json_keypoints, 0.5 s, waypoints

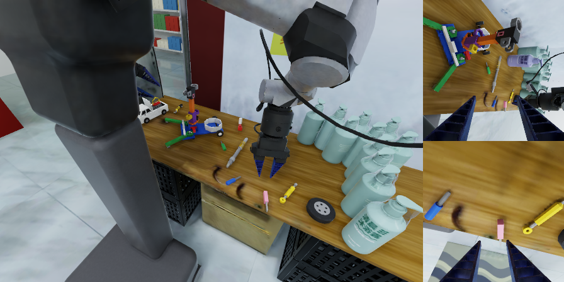R 183 -430 84, -20 -4 -98, 31 -95 -3, 37. L 237 61 273, 53 -62 -58, 20 -57 80, 59. Camera -279 -440 585, 69 33 -64, 44 -90 1
{"right": {"points": [206.8, -425.5, 201.3, 174.0, -402.7, 84.5, 191.8, -457.3, 83.0]}, "left": {"points": [173.2, 135.3, 341.9, 244.7, 38.2, 304.4, 228.8, 82.9, 241.3]}}

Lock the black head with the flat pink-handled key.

{"right": {"points": [197.1, -436.8, 176.4, 159.5, -420.9, 60.0, 177.6, -475.1, 60.8]}, "left": {"points": [173.3, 135.2, 342.1, 245.0, 37.9, 304.8, 228.7, 83.1, 241.0]}}
